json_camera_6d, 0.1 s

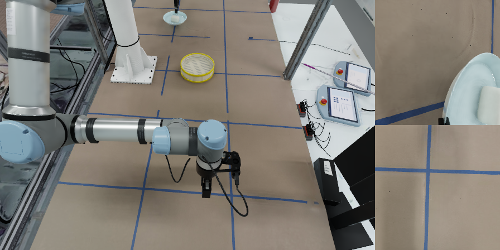R 65 212 811, 0 61 79, -5 79 -61, 87. L -91 -918 1776, -4 95 31, -6 31 -95, 3. Camera 996, 0 -57 -82
{"right": {"position": [0.065, 0.212, 0.811], "rotation": [0.999, 0.039, -0.028, -0.048, 0.792, -0.609], "gripper": 0.087}, "left": {"position": [-0.091, -0.918, 1.776], "rotation": [0.997, 0.060, -0.043, -0.060, 0.311, -0.948], "gripper": 0.003}}

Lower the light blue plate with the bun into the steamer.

{"right": {"position": [0.063, 0.193, 0.828], "rotation": [0.999, 0.039, -0.028, -0.048, 0.792, -0.609], "gripper": 0.087}, "left": {"position": [-0.085, -0.905, 1.763], "rotation": [0.997, 0.060, -0.044, -0.060, 0.312, -0.948], "gripper": 0.000}}
